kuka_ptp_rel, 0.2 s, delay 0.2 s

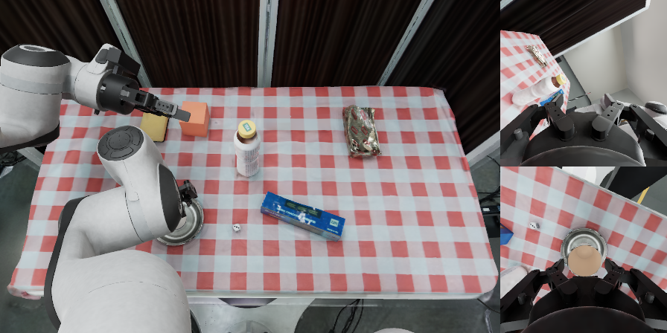R joints -77 -35 124 -123 42 135 134, 379 159 87, 0 -1 -100, -35 94 0, 85. L joints 18 27 -7 -108 -64 74 28, 515 107 289, -31 -95 -5, -41 8 91, 85. Camera 136 -34 858, 42 0 -91, 0 -100 0

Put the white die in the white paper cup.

R: PTP_REL {A1 5.66, A2 4.19, A3 -6.03, A4 -2.31, A5 -3.52, A6 -1.01, A7 1.71}
R: GRIP(45.0)
L: GRIP(85.0)
